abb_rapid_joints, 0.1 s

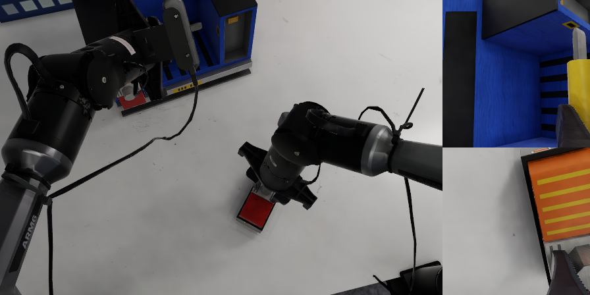R joints 42 102 -68 6 58 95, 230 -55 69, -5 10 -99, -82 -58 -2, 32. L joints -23 99 -87 -15 30 82, 455 66 249, 67 -43 -61, -70 -8 -71, 16. Camera 91 66 683, 36 -9 -93, -24 -97 0
T_ROB_R: MoveAbsJ [42.2,101.8,-67.6,6.2,58.4,94.9], vmax, fine, tool0;
T_ROB_R: g_MoveTo 32.3;
T_ROB_L: MoveAbsJ [-22.8,99.1,-86.7,-15.1,30.3,81.9], vmax, fine, tool0;
T_ROB_L: g_MoveTo 15.6;

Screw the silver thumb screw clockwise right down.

T_ROB_R: MoveAbsJ [38.3,99.4,-63.1,13.6,53.5,97.4], vmax, fine, tool0;
T_ROB_R: g_MoveTo 32.7;
T_ROB_L: g_MoveTo 0.0;
